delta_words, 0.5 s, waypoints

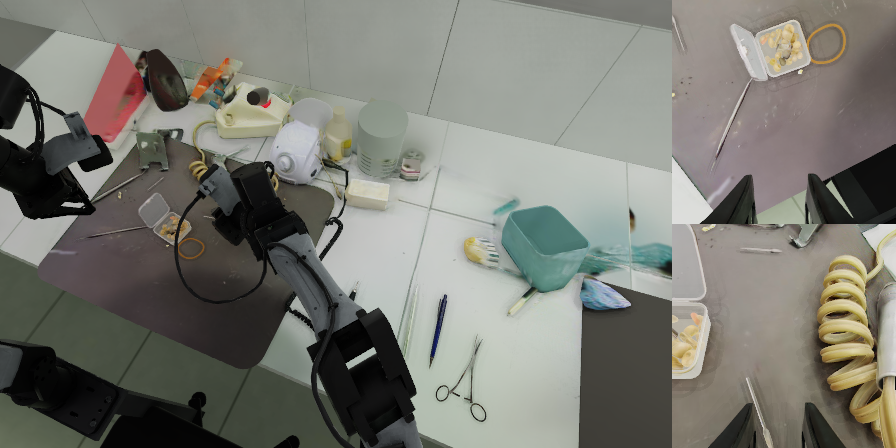R -228 674 405, -69 54 48, 55 -3 83, 24. L -394 524 327, 19 97 16, 63 1 -78, 27. Camera 720, 0 88 48, 100 0 0

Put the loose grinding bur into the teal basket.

R left 8 near 4 ccw 1 open 1 L down 3 near 2 tipnear 1 ccw 1 tipright 1 close 1
